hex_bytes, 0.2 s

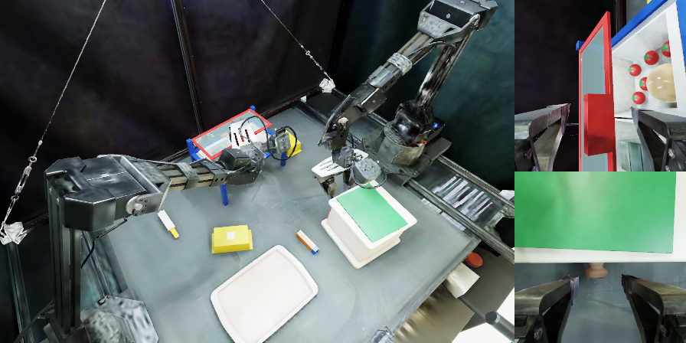R 223 616 447, 16 94 -31, -88 0 -48, 49. L -48 533 584, -14 37 92, 25 91 -33, 63. Camera 681, 0 76 65, 100 0 0

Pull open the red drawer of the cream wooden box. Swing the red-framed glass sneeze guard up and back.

8027FE84B8008008003C77FE7FA801800800800000
